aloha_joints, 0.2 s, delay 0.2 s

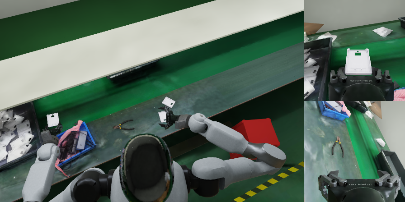R joints -29 20 -29 127 9 -15 -25, 420 -77 219, 48 67 -57, 77 0 64, 101. L joints 123 -36 -67 -107 -63 17 -15, 438 616 162, 81 31 -49, 28 -95 -14, 67. Camera -89 -10 1281, 51 -3 -86, -6 -100 0
[2.140, -0.624, -1.175, -1.871, -1.103, 0.302, -0.261, 0.66, -0.514, 0.342, -0.507, 2.214, 0.150, -0.269, -0.443, 0.99]

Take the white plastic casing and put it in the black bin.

[2.024, -0.604, -1.183, -1.780, -1.260, 0.407, -0.387, 0.26, -0.514, 0.342, -0.507, 2.214, 0.150, -0.269, -0.443, 1.00]
